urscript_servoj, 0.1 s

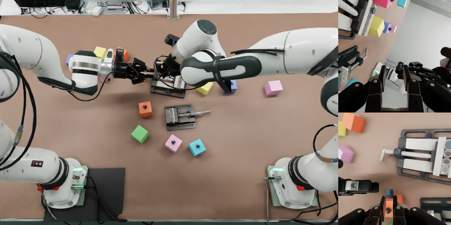R joints 24 24 29 -109 8 152 48, 417 65 206, 3 45 -89, -7 -89 -45, 15. L joints -4 18 -18 -134 -101 116 41, 438 118 189, 0 -98 -21, 36 -19 91, 31. Camera -85 24 1035, 36 1 -93, 0 -100 -1
servoj([0.4239, 0.4208, 0.5146, -1.8978, 0.1456, 2.6544, 0.8311]) # right
rq_move(211) # right
servoj([-0.0752, 0.3216, -0.3160, -2.3453, -1.7557, 2.0171, 0.7225]) # left
rq_move(164) # left

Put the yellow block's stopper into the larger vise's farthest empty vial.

servoj([0.4200, 0.4825, 0.5236, -1.8381, 0.1729, 2.6560, 0.8195]) # right
rq_move(210) # right
servoj([-0.0754, 0.3557, -0.3192, -2.3127, -1.7805, 2.0016, 0.7537]) # left
rq_move(167) # left
